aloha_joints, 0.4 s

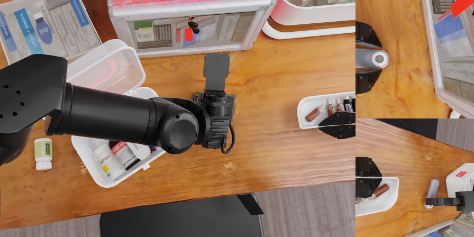R joints 41 -52 -28 -99 -9 -23 77, 278 -363 86, 13 65 -75, 98 0 17, 2. L joints 97 174 59 -98 142 -10 63, 390 -111 23, 35 -6 -93, -21 -98 -2, 43. Camera 197 -3 840, 18 -2 -98, -12 -99 0
[1.687, 3.039, 1.024, -1.706, 2.476, -0.166, 1.095, 0.40, 0.714, -0.908, -0.486, -1.729, -0.156, -0.397, 1.343, 0.02]

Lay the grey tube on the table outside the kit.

[1.670, 3.032, 1.036, -1.727, 2.482, -0.164, 1.108, 0.41, 0.714, -0.908, -0.486, -1.729, -0.156, -0.397, 1.343, 0.00]
